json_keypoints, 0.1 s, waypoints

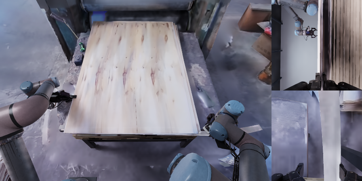R 325 -448 97, 0 0 -100, -100 1 0, 70. L 574 452 109, 1 -100 0, 0 0 -100, 6. Camera 8 6 1016, 56 1 -83, -1 -100 -1
{"right": {"points": [324.4, -448.4, 217.3, 369.7, -448.8, 97.4, 280.0, -448.0, 97.1]}, "left": {"points": [572.9, 571.7, 109.5, 573.7, 451.7, 96.1, 573.8, 451.7, 122.5]}}

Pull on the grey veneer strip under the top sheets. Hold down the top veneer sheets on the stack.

{"right": {"points": [237.1, -464.6, 214.3, 261.5, -464.2, 94.2, 212.4, -464.0, 94.3]}, "left": {"points": [573.1, 571.6, 109.9, 573.8, 451.6, 99.9, 573.8, 451.6, 120.0]}}
